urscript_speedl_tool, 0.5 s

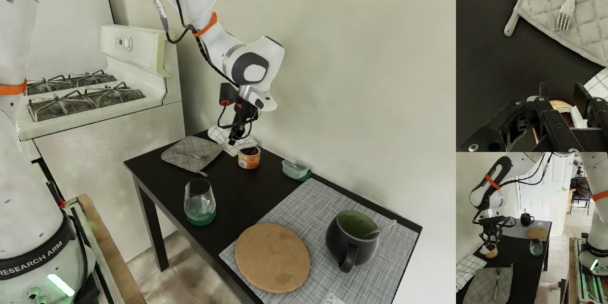R 18 396 714, -32 95 7, 2 -7 100, 34. Camera 518, 0 53 85, 100 -1 0

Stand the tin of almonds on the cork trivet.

speedl(in_tool([-0.087, -0.031, -0.017, 0.13, -0.34, -0.31]), a=5)
rq_move(157)
